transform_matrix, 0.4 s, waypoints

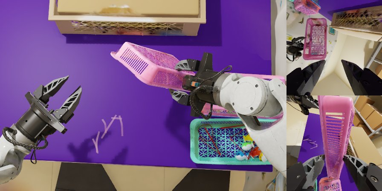R 412 -80 286, 24 66 -71, 96 -7 26, 51. L 362 178 283, 83 -56 7, 55 78 -29, 45. Camera 133 -36 1343, 21 3 -98, 15 -99 0
right matrix: -0.122 0.962 0.244 0.412 0.744 -0.074 0.664 -0.080 0.657 0.262 -0.707 0.286; gripper: 0.051
left matrix: -0.110 0.550 0.828 0.362 -0.279 0.782 -0.557 0.178 -0.954 -0.292 0.067 0.283; gripper: 0.045

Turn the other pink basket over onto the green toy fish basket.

right matrix: -0.238 0.866 0.439 0.395 0.850 -0.033 0.526 -0.118 0.470 0.499 -0.728 0.256; gripper: 0.036
left matrix: -0.115 0.542 0.832 0.357 -0.272 0.789 -0.551 0.189 -0.956 -0.289 0.057 0.279; gripper: 0.046
